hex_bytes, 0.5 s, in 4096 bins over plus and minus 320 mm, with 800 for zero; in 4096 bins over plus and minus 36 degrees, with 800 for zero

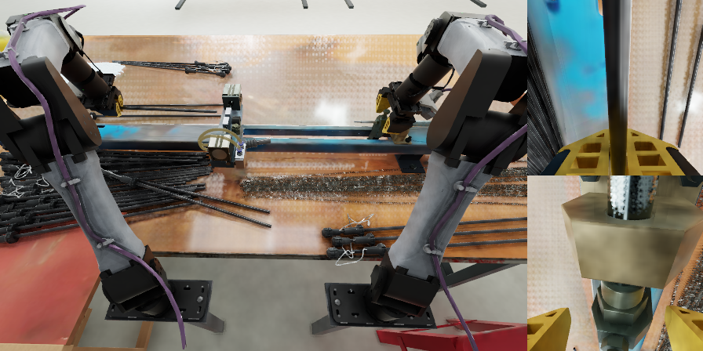R 327 417 508, -19 97 17, 2 17 -98, 63. L -420 404 542, -1 96 30, 5 -30 95, 6. Camera 551, -1 80 61, 100 1 0

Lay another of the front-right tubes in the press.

8008008008008008004FF7C37E783F81280380FFFF
